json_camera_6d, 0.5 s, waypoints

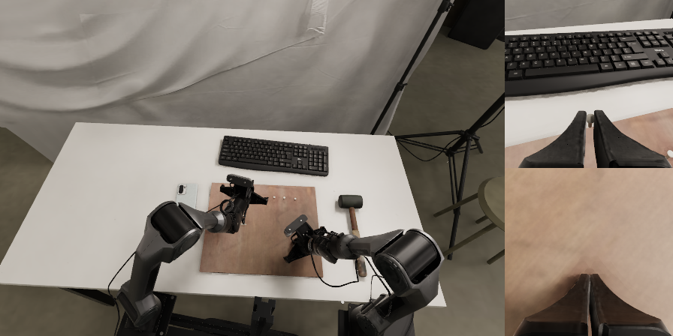R 145 250 949, -29 20 94, 79 -51 35, 0. L -8 55 999, 29 -46 84, 95 26 -19, 6. Camera 946, 1 -56 -83
{"right": {"position": [0.145, 0.250, 0.949], "rotation": [-0.544, -0.839, 0.010, 0.789, -0.508, 0.346], "gripper": 0.000}, "left": {"position": [-0.008, 0.055, 0.999], "rotation": [0.128, -0.848, -0.514, 0.948, 0.258, -0.188], "gripper": 0.006}}

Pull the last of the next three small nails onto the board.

{"right": {"position": [0.160, 0.276, 0.952], "rotation": [-0.569, -0.816, 0.098, 0.789, -0.508, 0.345], "gripper": 0.000}, "left": {"position": [-0.005, 0.054, 0.997], "rotation": [0.126, -0.843, -0.522, 0.945, 0.262, -0.195], "gripper": 0.000}}
